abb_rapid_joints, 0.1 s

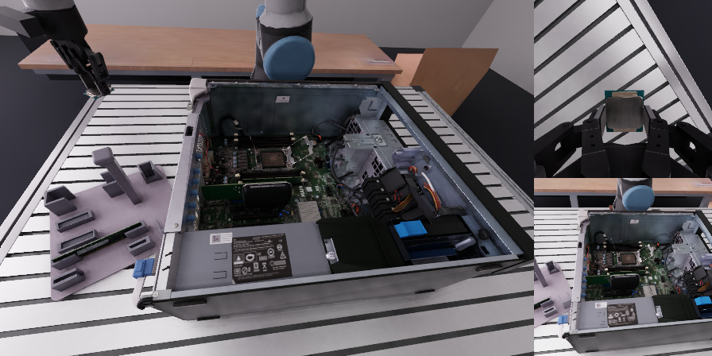R joints -232 -82 122 -130 -90 -54, 387 -284 116, 0 0 -100, 3 -100 0, 41. Camera 631 313 414, -57 -26 -78, -50 87 7
MoveAbsJ [-232.5,-81.9,122.0,-130.2,-90.1,-54.3], vmax, fine, tool0;
g_MoveTo 40.9;

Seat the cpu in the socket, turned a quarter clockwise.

MoveAbsJ [-227.9,-97.3,123.1,-115.9,-90.1,-40.2], vmax, fine, tool0;
g_MoveTo 30.8;
